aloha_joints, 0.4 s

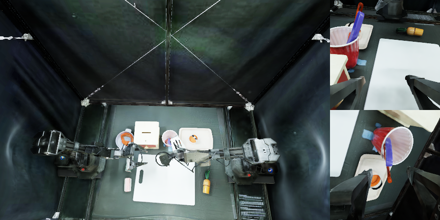R joints 2 3 11 -29 67 -13, 75 -62 190, 43 21 -88, 78 40 48, 54. L joints 5 -14 67 5 -32 -6, 20 109 129, 3 -92 -39, -100 -6 6, 60. Camera -202 -13 1238, 43 2 -90, 3 -100 0
[0.086, -0.245, 1.175, 0.082, -0.566, -0.111, 1.00, 0.044, 0.048, 0.188, -0.505, 1.168, -0.233, 0.90]

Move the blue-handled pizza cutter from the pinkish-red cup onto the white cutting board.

[0.086, -0.245, 1.175, 0.082, -0.566, -0.111, 1.00, 0.034, 0.059, 0.184, -0.518, 1.142, -0.230, 0.79]
